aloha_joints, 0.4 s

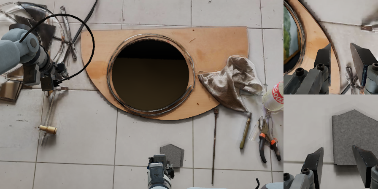R joints -40 62 -71 95 79 4 71, 245 -69 44, 48 -6 -87, 13 -98 14, 39. L joints -29 -49 113 -70 34 -37 8, 500 305 186, 3 -22 -98, -12 97 -22, 24. Camera 135 -1 1331, 27 2 -96, 8 -100 0
[-0.499, -0.848, 1.969, -1.214, 0.596, -0.653, 0.145, 0.24, -0.699, 1.081, -1.239, 1.660, 1.372, 0.073, 1.248, 0.38]

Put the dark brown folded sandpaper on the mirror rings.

[-0.499, -0.848, 1.969, -1.214, 0.596, -0.653, 0.145, 0.25, -0.693, 1.092, -1.232, 1.624, 1.382, 0.071, 1.222, 0.39]
